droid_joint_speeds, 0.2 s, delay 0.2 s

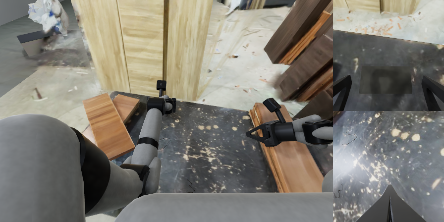R joints 31 59 38 -141 63 62 -31, 410 -229 134, 42 61 -67, 52 -77 -38, 0. L joints -5 -11 -6 -84 -5 44 4, 666 85 38, 75 -6 -66, -8 -100 0, 89. Torso joints 640. Base. Camera 64 62 608, 70 0 -72, 0 -100 -1

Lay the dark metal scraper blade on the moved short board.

[0.00, 0.00, 0.00, 0.00, 0.00, 0.00, 0.00, 1.00, 0.03, 0.00, -0.03, -0.11, 0.00, 0.10, 0.00, 0.01, 0.000, 0.000, 0.000, 0.00]
